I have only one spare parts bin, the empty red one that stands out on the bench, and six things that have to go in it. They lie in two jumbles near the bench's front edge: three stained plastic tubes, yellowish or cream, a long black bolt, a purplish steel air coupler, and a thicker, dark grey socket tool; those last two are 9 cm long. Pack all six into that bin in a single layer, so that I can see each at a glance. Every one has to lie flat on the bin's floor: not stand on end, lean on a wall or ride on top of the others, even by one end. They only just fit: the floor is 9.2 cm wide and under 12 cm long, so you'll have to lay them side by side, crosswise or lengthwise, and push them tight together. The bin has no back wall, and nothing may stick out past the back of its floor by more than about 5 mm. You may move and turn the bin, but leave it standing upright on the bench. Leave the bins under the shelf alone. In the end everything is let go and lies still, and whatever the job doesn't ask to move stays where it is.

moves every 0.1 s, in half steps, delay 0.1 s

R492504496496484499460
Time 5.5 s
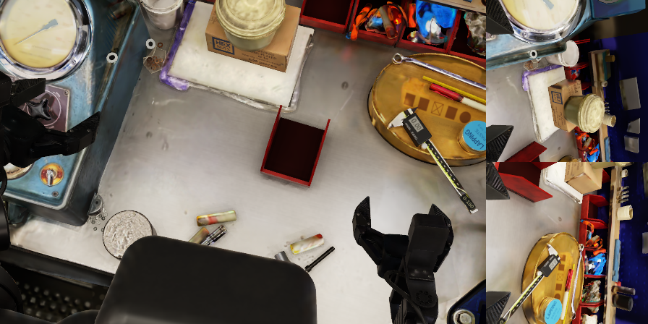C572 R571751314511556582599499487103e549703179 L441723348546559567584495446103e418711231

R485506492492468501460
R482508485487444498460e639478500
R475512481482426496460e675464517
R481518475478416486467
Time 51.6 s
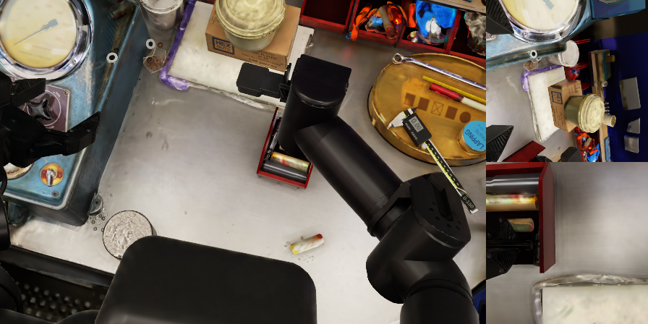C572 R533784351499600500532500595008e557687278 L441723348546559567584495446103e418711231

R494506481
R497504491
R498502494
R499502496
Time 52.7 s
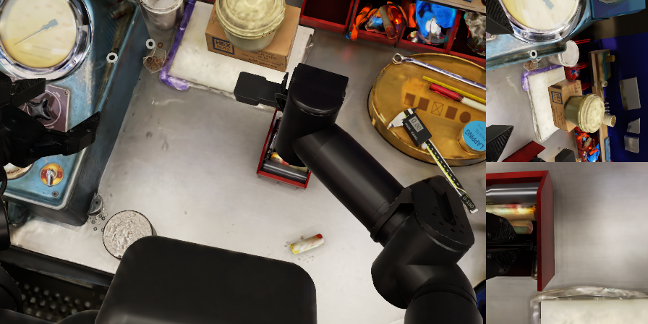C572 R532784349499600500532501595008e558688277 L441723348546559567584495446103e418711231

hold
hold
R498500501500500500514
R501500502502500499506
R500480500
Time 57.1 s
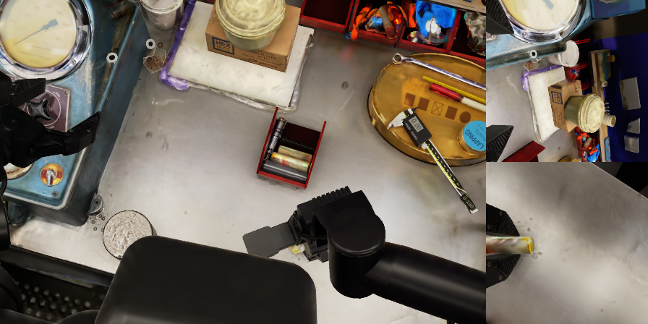C572 R536786298500600499467501594022e596686253 L441723348546559567584495446103e418711231

R497442535503510501490
R496438565503518501490
R491430592503526501490
R492424608504532499490
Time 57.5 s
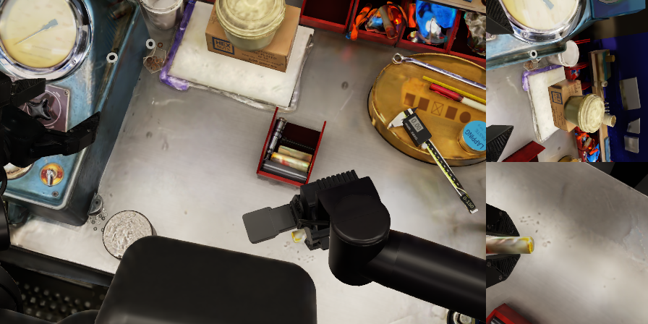C572 R536775307500600498478502598022e594684258 L441723348546559567584495446103e418711231

R489430626504536499490
R489440632504538501490
R491462636504540501490
R491478638503542501490
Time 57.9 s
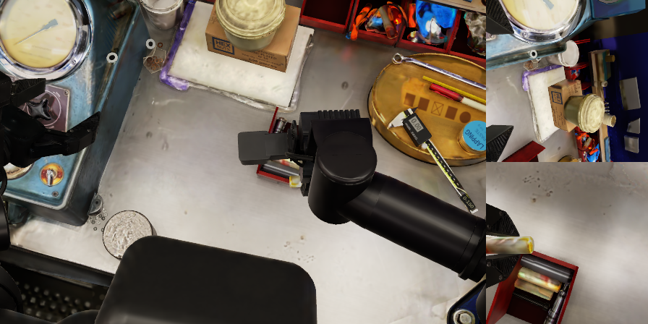C572 R534765331500600499505501600022e583682270 L441723348546559567584495446103e418711231

R491496623502538499490
R493504610502534499490
R492506577500524500490
R497500554502516499490
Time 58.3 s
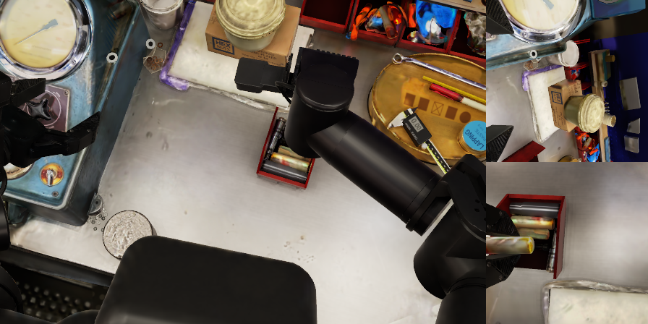C572 R533766351500600499527501596022e568681280 L441723348546559567584495446103e418711231

R497498528502508499490
R497496511
R497494505
R497494505
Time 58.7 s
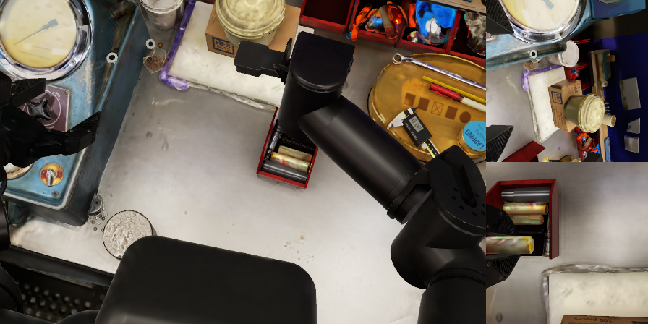C572 R533767354500600500531500595022e563680282 L441723348546559567584495446103e418711231

R497494505
R497494505
R497496503
hold
hold
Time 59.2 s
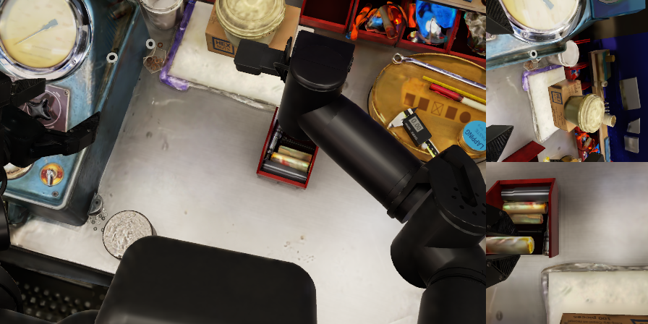C572 R533766355500600500531500595022e562680282 L441723348546559567584495446103e418711231

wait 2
R502518499
R504536499
R510558492
R511568490
R509560489
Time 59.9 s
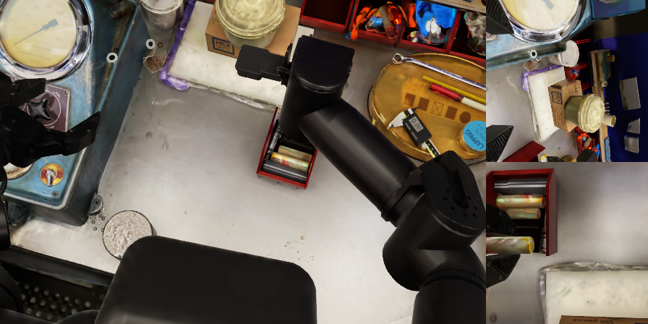C572 R534775356500600501530499595022e559682282 L441723348546559567584495446103e418711231

R505550490
R502538493
R499532492
R499520492
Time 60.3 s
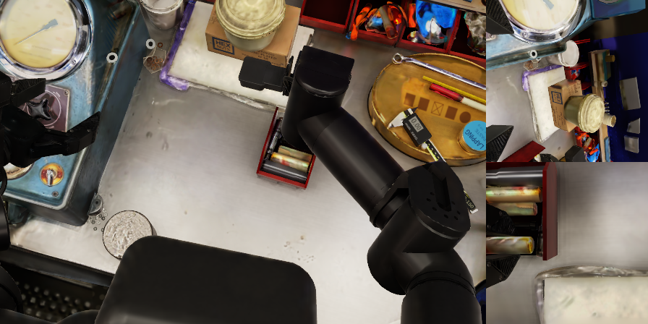C572 R534782355500600501531499595022e556684281 L441723348546559567584495446103e418711231

R499510492
R501504496
R501504497
R501504497
R501504497
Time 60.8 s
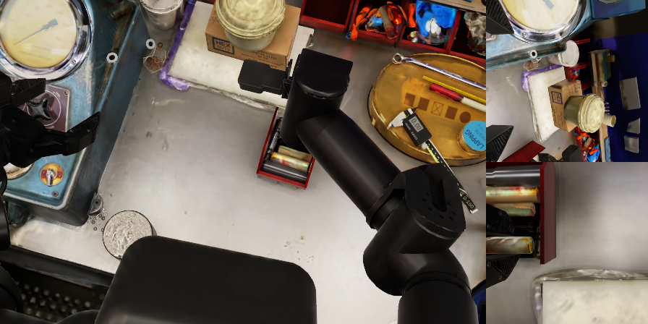C572 R534783354500600500531500595022e555684281 L441723348546559567584495446103e418711231

hold
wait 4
R499500498500500500514
R500498500500500500506
R499478498
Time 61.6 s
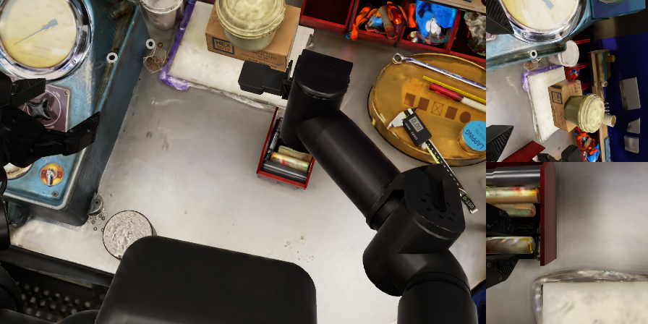C572 R534784354500600500531500595028e556684280 L441723348546559567584495446103e418711231

R501456497
R503436478500494500500
R502428457502490499500
R502422432502486499500
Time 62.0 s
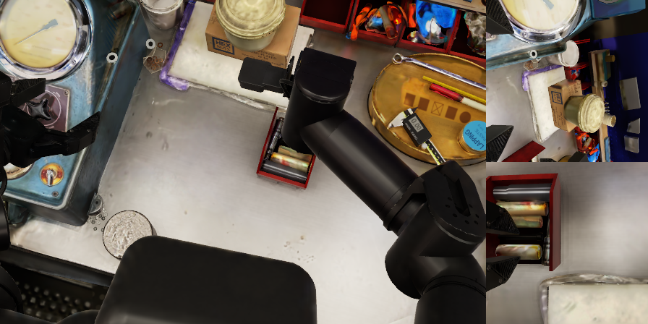C572 R534773349500600499529501596027e566683278 L441723348546559567584495446103e418711231

R501416415503482501500
R502432413503482501500
R501450415500484500500e569476473
R499476435499486498500e544486479
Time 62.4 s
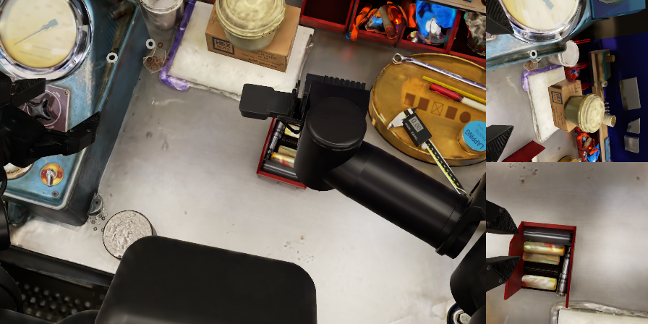C572 R534760331499600499518501598027e582681272 L441723348546559567584495446103e418711231

R502492457502490499500
R502502476
R503504489
hold
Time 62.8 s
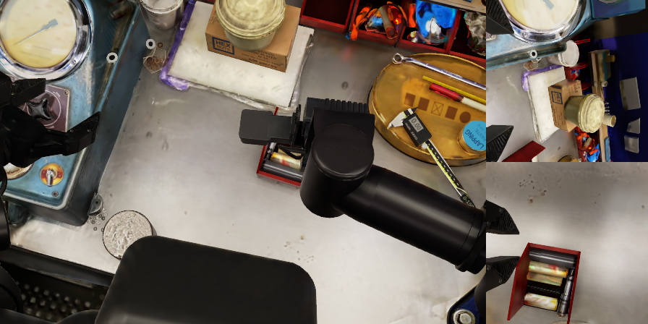C572 R535759326499600500514500599027e587680269 L441723348546559567584495446103e418711231

hold
hold
hold
hold
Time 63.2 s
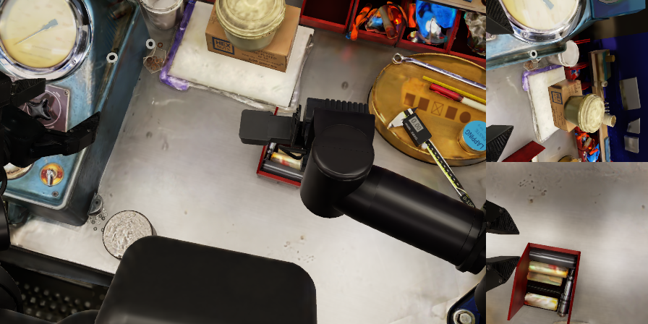C572 R535759326499600500514500599027e587680269 L441723348546559567584495446103e418711231

hold
hold
hold
hold
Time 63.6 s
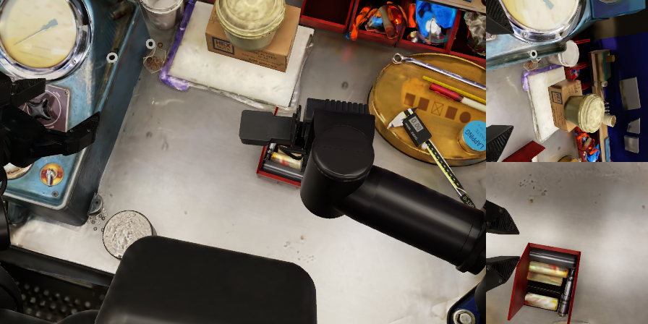C572 R535759326499600500514500599027e587680269 L441723348546559567584495446103e418711231

hold
hold
hold
hold
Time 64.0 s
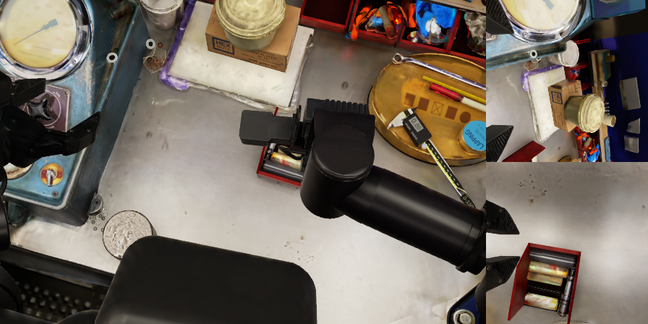C572 R535759326499600500514500599027e587680269 L441723348546559567584495446103e418711231

done
